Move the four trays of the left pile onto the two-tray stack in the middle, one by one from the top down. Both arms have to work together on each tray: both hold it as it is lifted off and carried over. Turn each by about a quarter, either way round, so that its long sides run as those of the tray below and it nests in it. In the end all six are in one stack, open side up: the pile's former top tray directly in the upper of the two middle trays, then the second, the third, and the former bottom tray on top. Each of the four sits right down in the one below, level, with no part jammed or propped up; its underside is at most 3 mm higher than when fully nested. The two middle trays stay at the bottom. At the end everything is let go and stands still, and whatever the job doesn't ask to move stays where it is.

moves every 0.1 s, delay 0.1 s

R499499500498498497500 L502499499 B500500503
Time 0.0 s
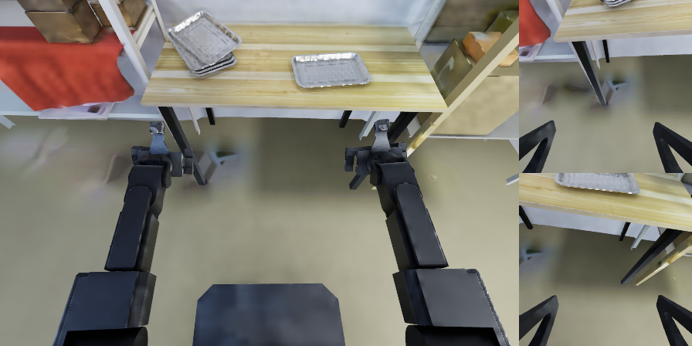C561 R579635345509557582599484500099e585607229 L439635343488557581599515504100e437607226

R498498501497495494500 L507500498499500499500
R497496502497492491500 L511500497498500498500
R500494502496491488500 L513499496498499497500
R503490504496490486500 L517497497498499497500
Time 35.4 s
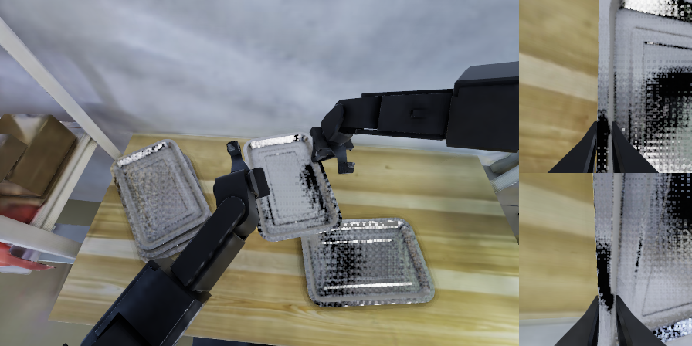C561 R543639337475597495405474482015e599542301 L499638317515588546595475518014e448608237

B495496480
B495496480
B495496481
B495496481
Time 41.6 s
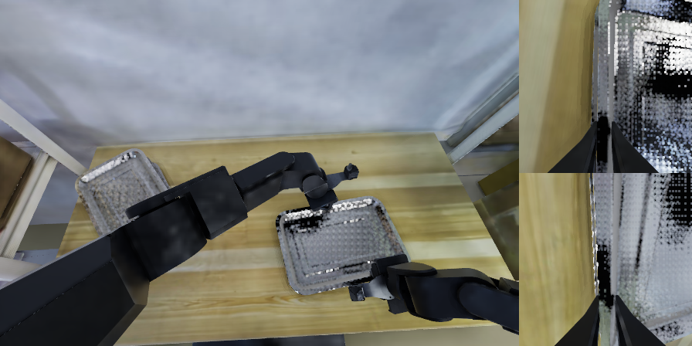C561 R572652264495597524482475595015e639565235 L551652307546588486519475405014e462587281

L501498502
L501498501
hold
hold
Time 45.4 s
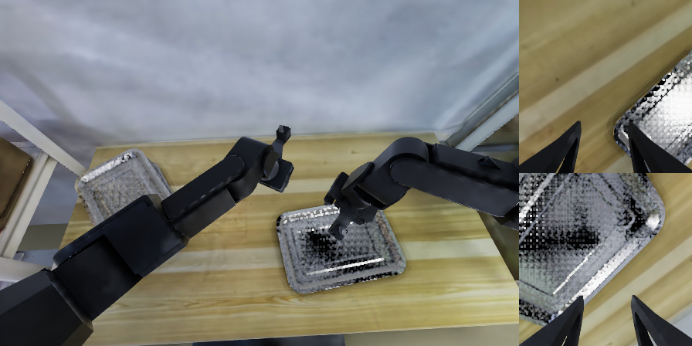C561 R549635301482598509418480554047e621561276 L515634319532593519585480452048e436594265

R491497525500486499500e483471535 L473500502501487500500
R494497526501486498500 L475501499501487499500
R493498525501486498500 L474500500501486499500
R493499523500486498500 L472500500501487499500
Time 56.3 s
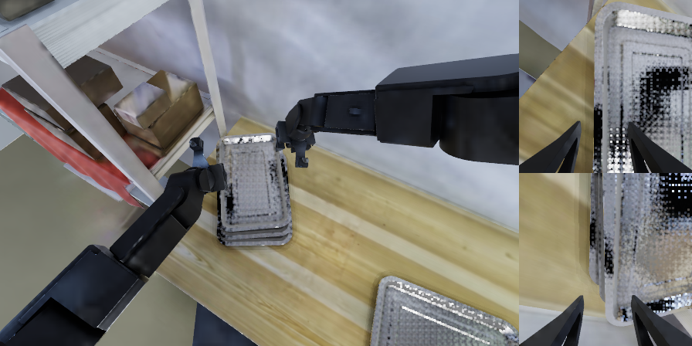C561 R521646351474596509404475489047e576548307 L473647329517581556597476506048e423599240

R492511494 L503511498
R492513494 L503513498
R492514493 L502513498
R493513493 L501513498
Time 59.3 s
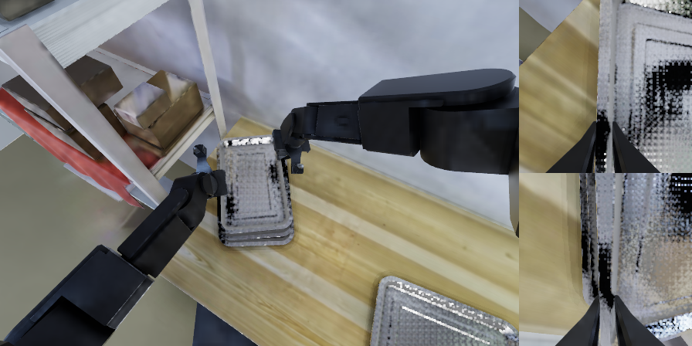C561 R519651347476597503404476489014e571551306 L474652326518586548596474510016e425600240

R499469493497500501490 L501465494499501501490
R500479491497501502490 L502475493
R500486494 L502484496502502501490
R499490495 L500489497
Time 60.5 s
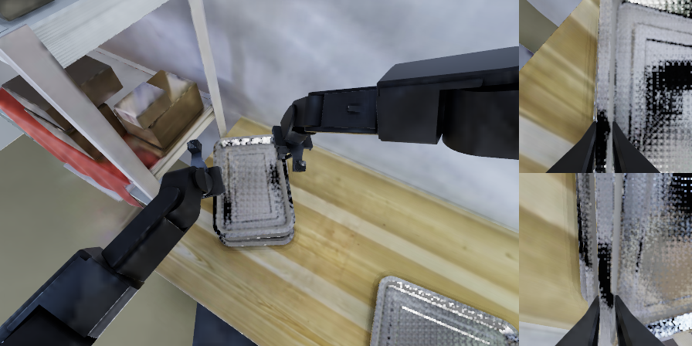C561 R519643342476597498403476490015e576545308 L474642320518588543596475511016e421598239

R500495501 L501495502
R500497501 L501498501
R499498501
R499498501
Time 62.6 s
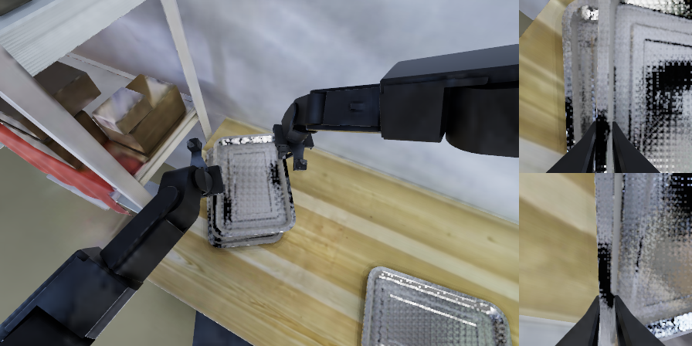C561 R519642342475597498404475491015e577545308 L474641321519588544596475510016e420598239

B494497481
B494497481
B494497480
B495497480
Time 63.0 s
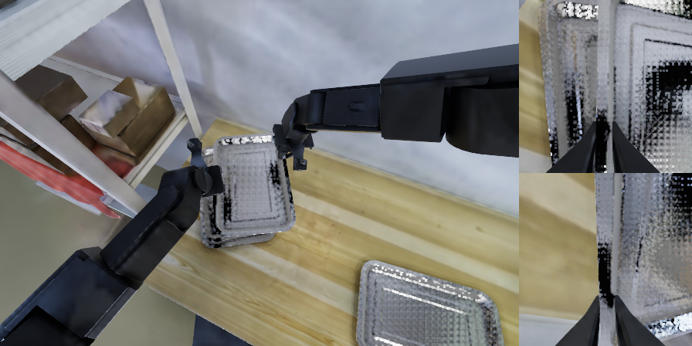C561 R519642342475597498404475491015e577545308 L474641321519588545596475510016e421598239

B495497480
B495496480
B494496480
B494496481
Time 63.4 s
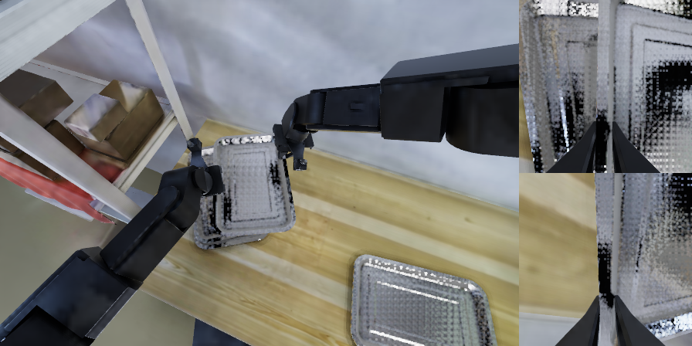C561 R519642342475597498404475491015e577545308 L474641321519588545596475510016e420598239

B494497481
B494497480
B494497480
B494497480
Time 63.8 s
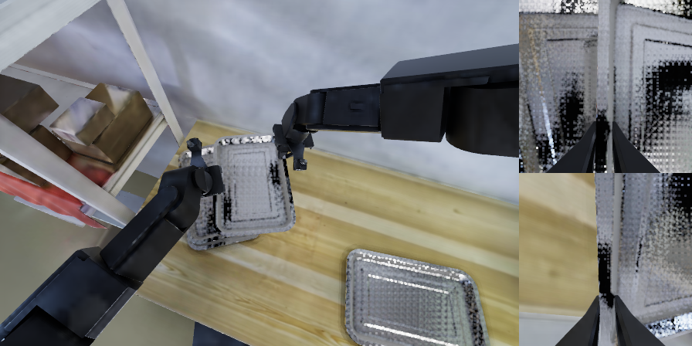C561 R519642342475597498404475491015e577545308 L474641321519588545596475510016e420598239

B495497480
B495497481
B495497481
B494496481
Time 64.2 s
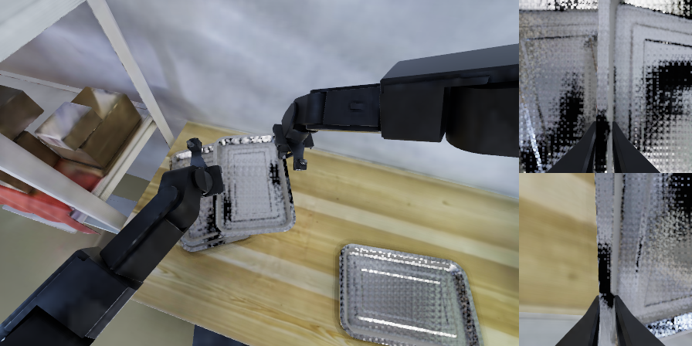C561 R519642342475597498404475491015e577545308 L474641321519588545596475510016e421598239

B494496480
B494496480
B494496480
B494497480
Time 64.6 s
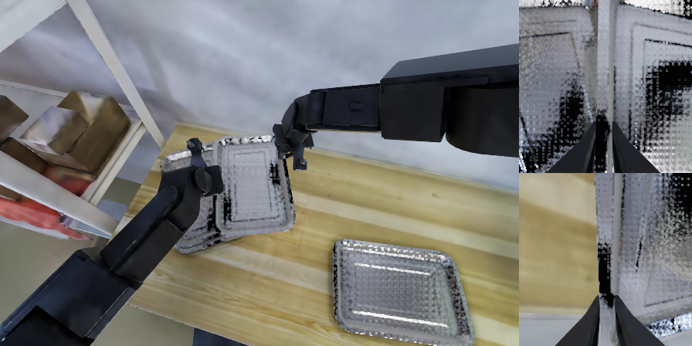C561 R519642342475597498404475491015e577545308 L474641321519588545596475510016e420598239

B494497481
B495497481
B495496481
B495496480
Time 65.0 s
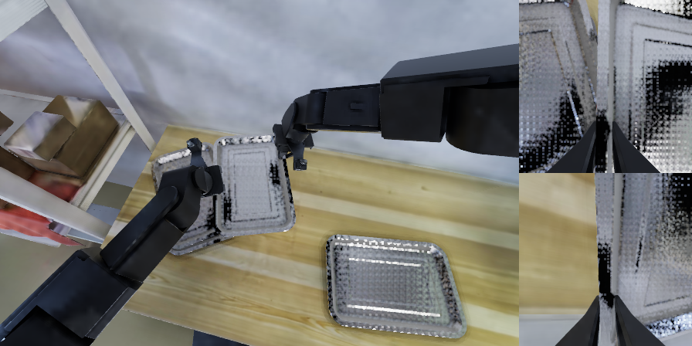C561 R519641342475597498404475491015e577545308 L474641321519588545596475510016e421598239

B494496480
B494497480
B494497480
B494497480
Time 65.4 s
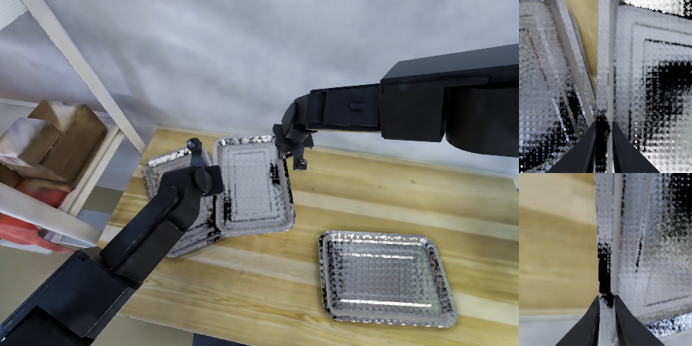C561 R519641342475597498404475491015e577545308 L474641321519588545596475510016e421598239

B495496480
B495496481
B495496481
B494496481
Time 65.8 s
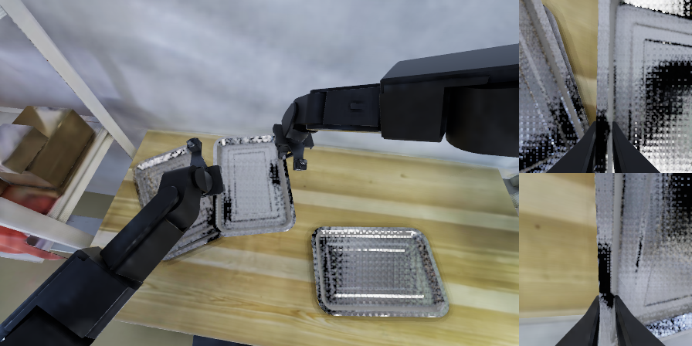C561 R519641342475597498404475491015e577545308 L474641321519588545596475510016e420598239

B494496481
B494496480
B494497480
B495497480
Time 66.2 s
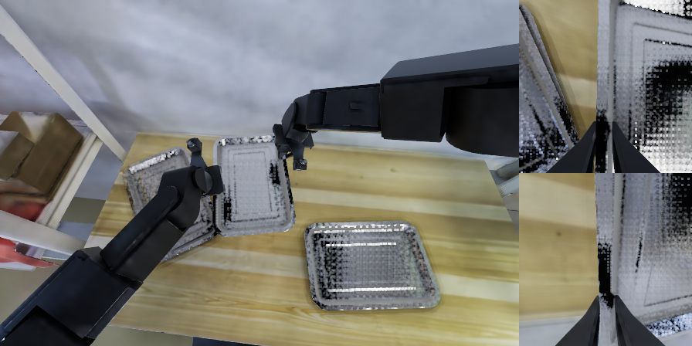C561 R519641342475597498404475491015e577545308 L474641321519588545596475510016e420598239

B495497480
B495496480
B495496480
B494496481
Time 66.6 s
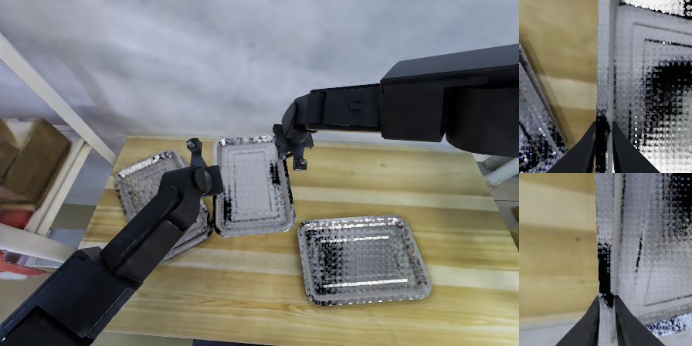C561 R519641342475597498404475491015e577545308 L474641321519588545596475510016e420598239

B494496481
B494496481
B495496481
B495496480
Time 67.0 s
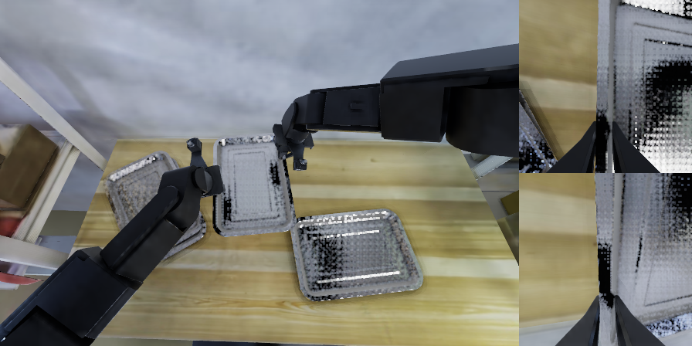C561 R519641342475597498404475491015e577545308 L474641321519588545596475510016e420598239

B495496480
B495496480
B494496480
B494496480
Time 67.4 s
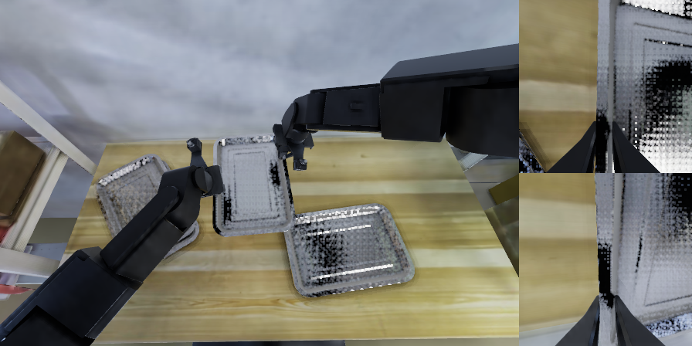C561 R519641342475597498404475491014e577545308 L474641321519588545596475510016e420598239

B495497486
B497498492
hold
hold
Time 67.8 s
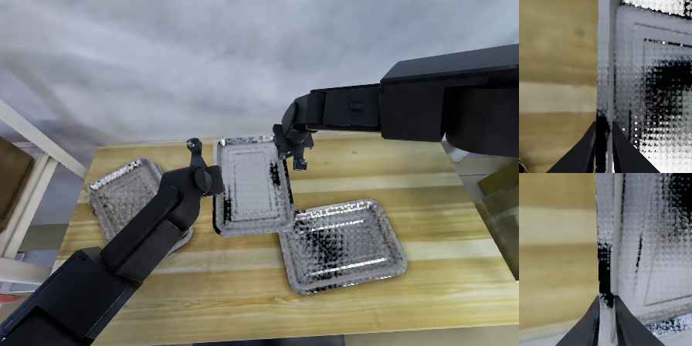C561 R519641342475597498404475491014e577545308 L474641321519588545596475510016e420598239

hold
hold
R506500495499503500490 L504499499500503500490
R512500489499506500490 L508500499500506500490
R520501481499510501490 L515500499500510500490
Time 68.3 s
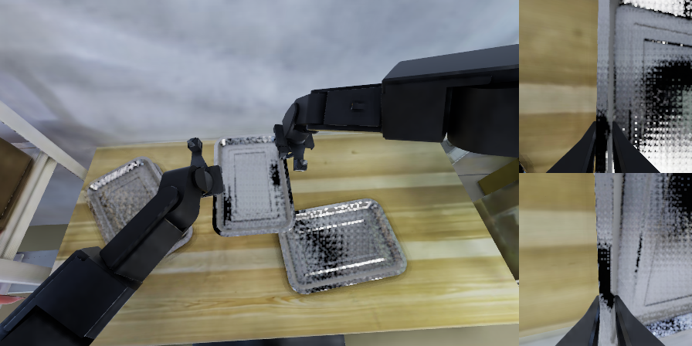C561 R520641341475597498403475493014e579545307 L475641321520587545597475507016e420598240

R525503475499512501490 L518501497499512500490
R528504471499513500490 L521504495498513500490
R528504469499513500490 L522505494498514500490
R517503479499508501490 L514503496499509500490
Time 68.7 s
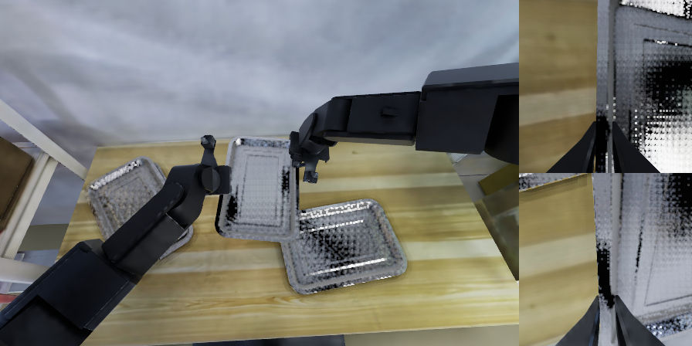C561 R530641333476597503404475511015e592546303 L482640321526587542596476490016e419596243

R516503479499508501490 L514502496499509500490
R522503474499512500490 L518502497499512500490
R518502479498508501490 L515503496498509500490
R518503478498508501490 L517504495498509499490
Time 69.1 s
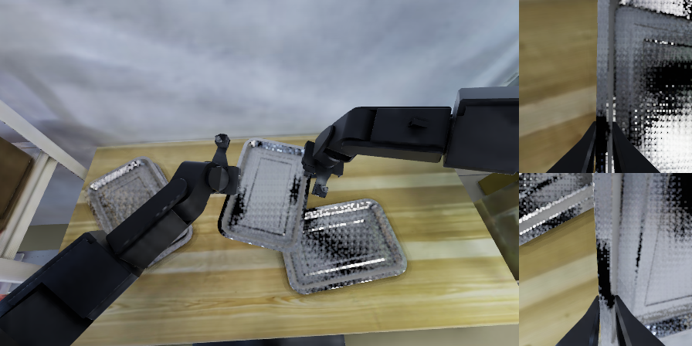C561 R537641326476597507406475524014e603549297 L488640321532587537594476476016e419595247

R522503474499513500490 L521503497499512499490
R518503479499509500490 L517503496498509500490
R518503478499509500490 L519505494498509500490
R521503474500512500490 L523503497499512499490
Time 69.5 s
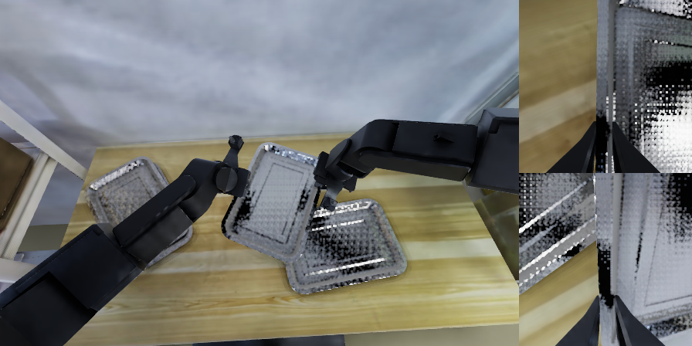C561 R544642318477597509411475537014e612553290 L494641320537587532590476463016e420594251

R518503480499508501490 L518504496498508500490
R519504478499509500490 L521505494498508500490
R521504474500513499490 L524503497499512499490
R524505468499515500490 L530506494498515500490
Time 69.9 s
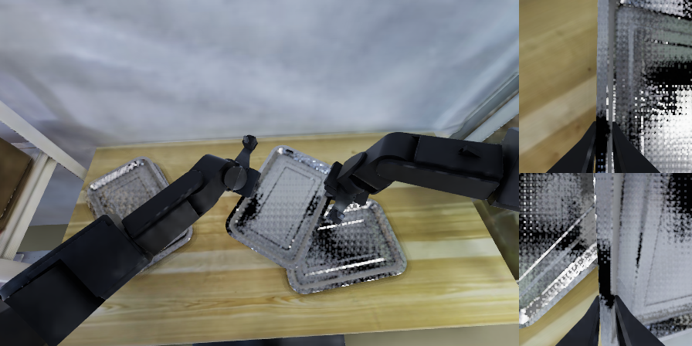C561 R550642310478597513417474550014e619556281 L501641320541587527583476450016e423593256

R525506467498515500490 L532507492498514500490
R523505468499514500490 L532506493499514500490e521501514
R522506468499514500490 L532506493498514499490
R521506468499515500490 L533506493499515500490
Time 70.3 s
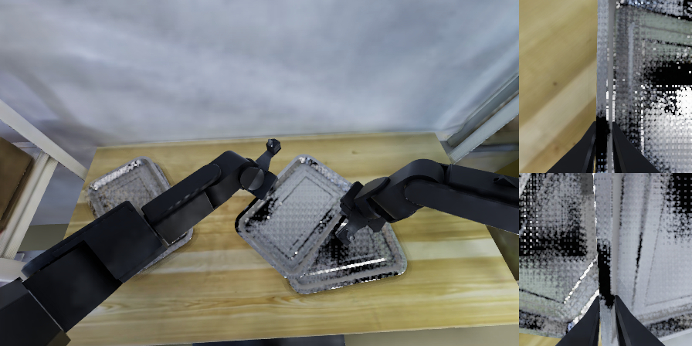C561 R559644298481597517430475567014e628560268 L513643317546587517571476434016e429592263

R521505468499515500490 L533505494499515500490
R520505469499514500490 L534506492499514500490
R520506468499514500490 L534507491498514500490
R518506468499515499490e513500467 L534508490498515500490
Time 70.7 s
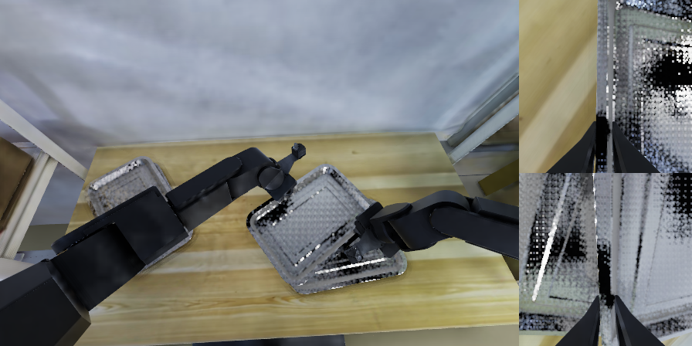C561 R566646287485597520446475580014e635561255 L525645316548588507555476420016e437591270

R518505468499515499490e511500468 L535507490499514500490
R516505471500514500490 L534507489499514500490
R516505471499513500490 L533506489498513500490
R511503482499508500490 L521504494499508500490
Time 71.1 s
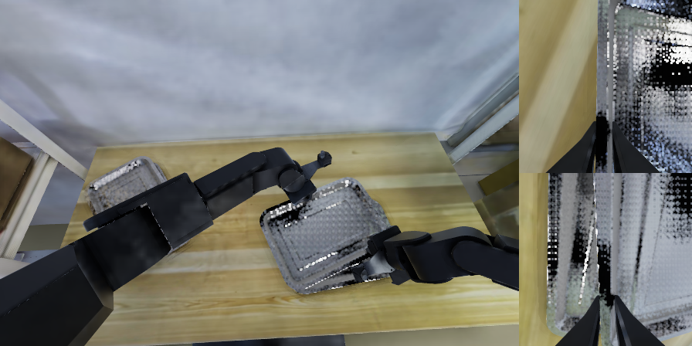C561 R572648275489597523464475590014e639561244 L538647312548588496537476410016e447589277

R509502485499506499490 L518503494499506500490
R508503484500508499490 L518504493499507500490
R509503483500508499490 L521504492499508500490
R508501489499504499490 L514502494499504500490
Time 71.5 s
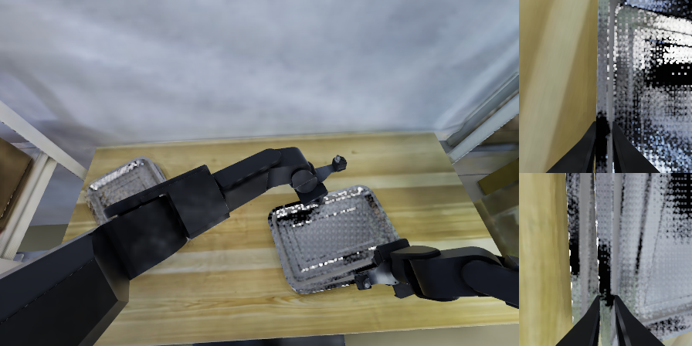C561 R574650270492597524475475593014e640561240 L545649310547588490526476407016e455586281

R506502492499503500490 L511502496499503500490
R506503492500504500490 L511503496500503499490
R507504491500504499490 L512504495499504500490
R507503492499503499490 L510503496
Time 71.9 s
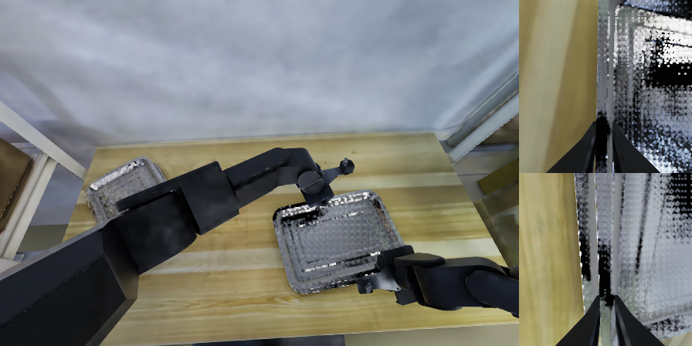C561 R575650267493597524479475595014e641561238 L548650309546588487522475406016e459585283

R505505495 L507504497
R505507497 L505506498
R504510496 L504508498
R503509496 L503507498500501500490
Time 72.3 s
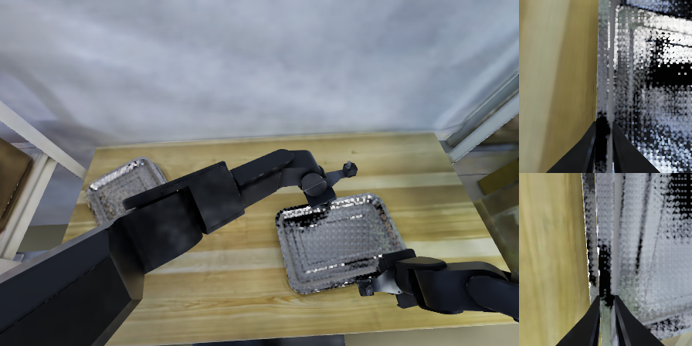C561 R576652266494597524481476595014e641561237 L550652309546588486520475405016e461585283

R502506496 L501504499
R500505497 L500503499
R500504497
R500504497 L500502499
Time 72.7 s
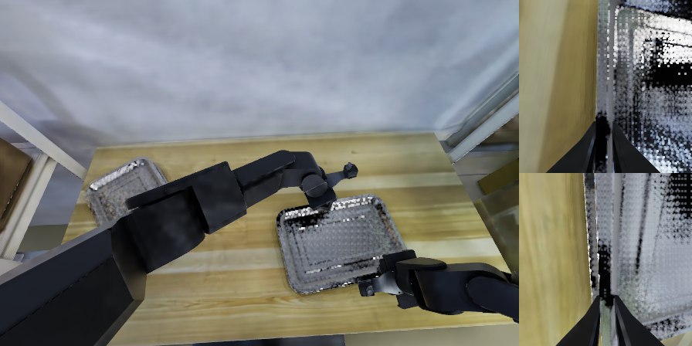C561 R577652266494597524481476595014e641561237 L551652308547587486519475405016e462585283

R500504497 L500502499
R500503497
R500502498
R500501498
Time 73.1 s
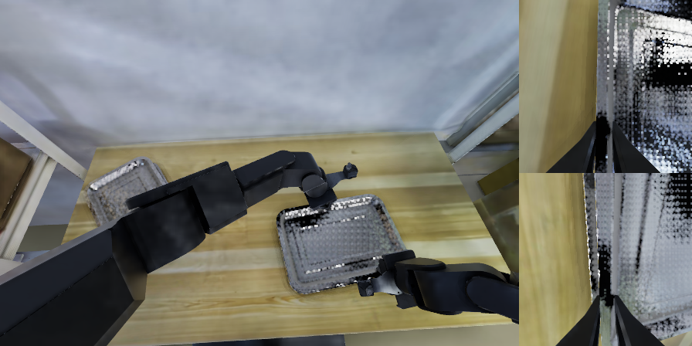C561 R577653266494597524482475595014e641561237 L551653309547587486519475405016e463585283

R500501498
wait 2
R500501498501501500490 L501499499
R501502497 L502499499501500499490
R501503496 L502500498502500499490
R502504496501500499490 L502500499
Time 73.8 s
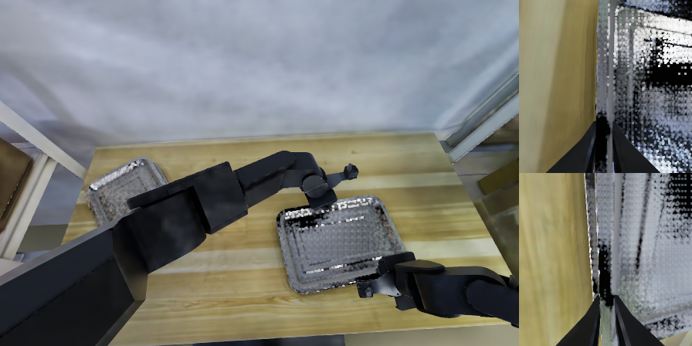C561 R577654266494597525482474595014e641562236 L551653308546588487519476405016e463585283

R501505495 L500503498
R500506496 L500505498
R500504497 L500504498
R501503496 L500502497
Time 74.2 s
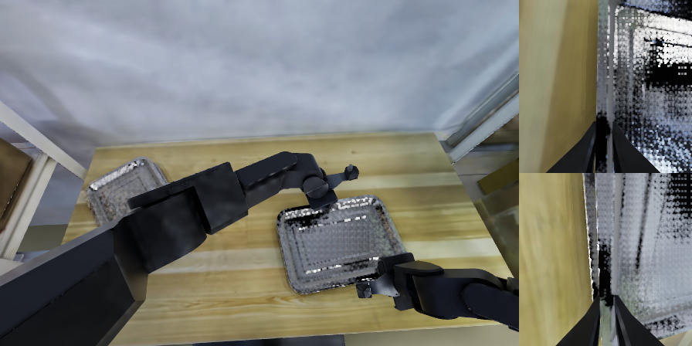C561 R577655266495596527482473595014e640563236 L551654309546588488518477404016e463585283

R501500497499500500535 L501499497500500499534
R501498497499500500535 L501497497500500499534
R501496497500500500528 L501496497499500499527
R501495497500500500509 L501495497499500499507
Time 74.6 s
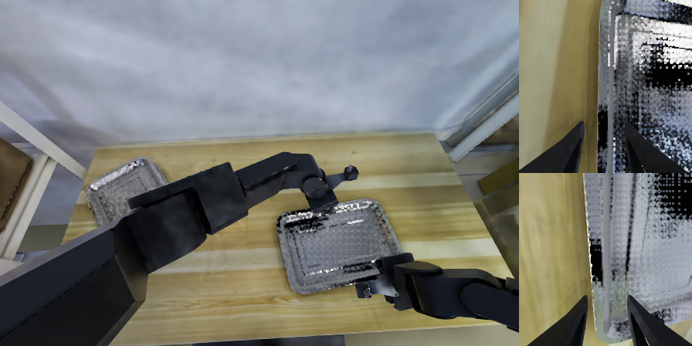C561 R577655266495596527483473595043e640563236 L551654309545588488518478404044e463585283

R502485496 L501484499
R501475495 L502474499
R498463502499496500500 L497461501500496497500
R496458509499493499500 L486457505500492499500e470500499
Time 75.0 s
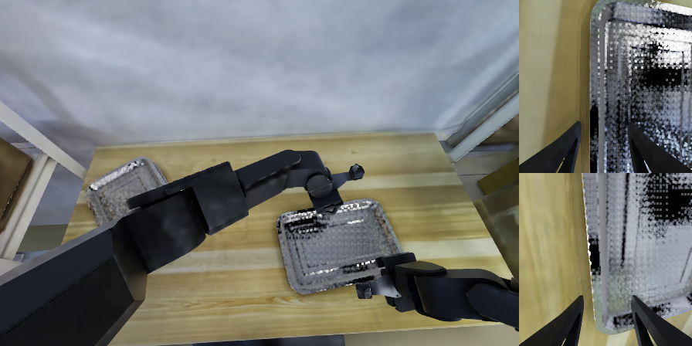C561 R576650264495597525482474595047e641561236 L552648308543589488519478404048e462585283

R486464523501489500500 L478466504500489499500e466504494
R483474527501487500500 L475477503500488500500
R481484527500487500500 L474485501499486499500
R473490524499486501500 L471492500499485500500
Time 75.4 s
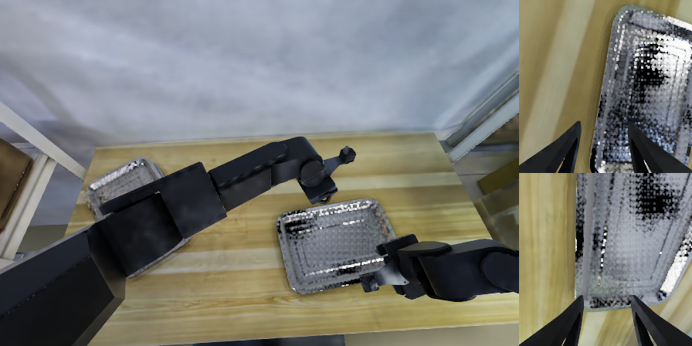C561 R572639271495597522466477591047e641558242 L543638310542591495536478409048e451586281

R474494526499486501500 L469494502499485501500
R478498524499486500500 L470494503500486500500
R481499525499487499500 L470495505501485500500
R480499524499486500500 L469496503500485500500
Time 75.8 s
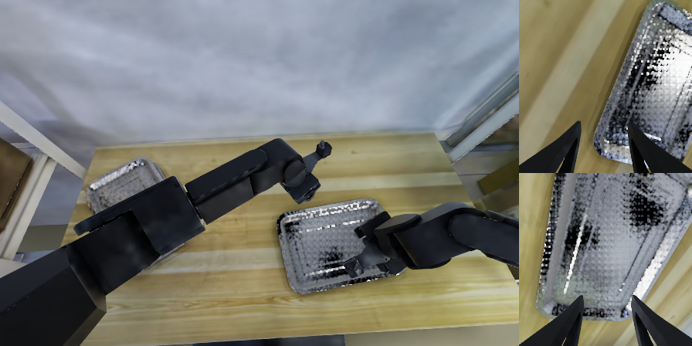C561 R562637280490598519448479582047e635562253 L531637312539592503555479419048e442590274

R480499526499486500500 L468496502500485500500
R482499526500486499500 L467495504500485500500
R480499526500486499500 L468495504500485499500
R480499525499486499500 L468496505501484500500
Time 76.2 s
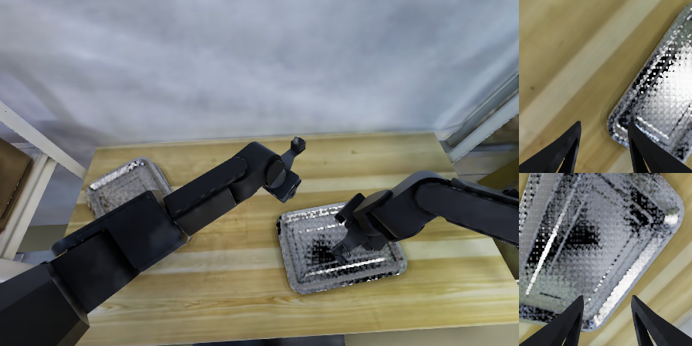C561 R553637289486598514431480570047e627564265 L519637313536593511572480433048e435592268

R480499526500485499500 L468496503501485500500e478499486
R481498526500485499500 L468496503501485499500e477498486
R481498524500485500500 L466496504502485499500
R482498525500485500500 L468497502501485498500
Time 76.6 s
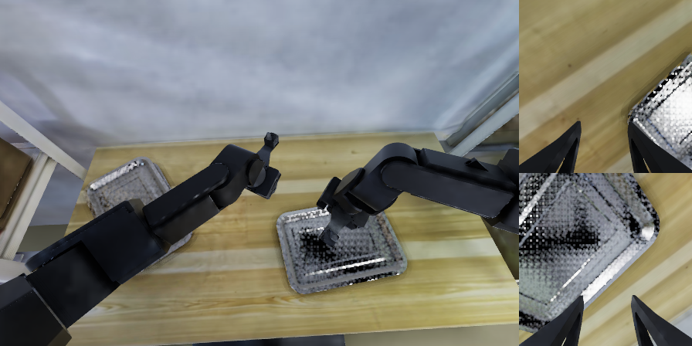C561 R544636299482598510418480553047e618563278 L507636316531593520585482451048e428592263

R483499524500486499500 L467497502501485498500
R483499526501486499500 L466495506502484498500
R482499524501485499500 L465496506503484498500
R484499525501485499500 L466496504503485498500
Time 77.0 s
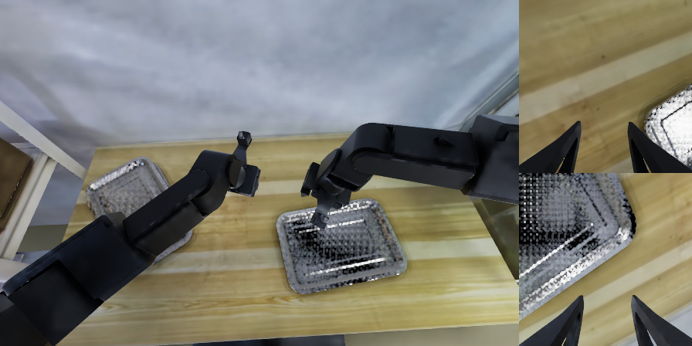C561 R535636308479598505408478534047e608555291 L495636317527592527594481471048e423593255

R484500525501485500500 L465497503502485498500
R485500526501486499500 L465496505503485498500
R487500524501487499500 L467495505503486498500
R488500523502489499500 L471496503502488497500
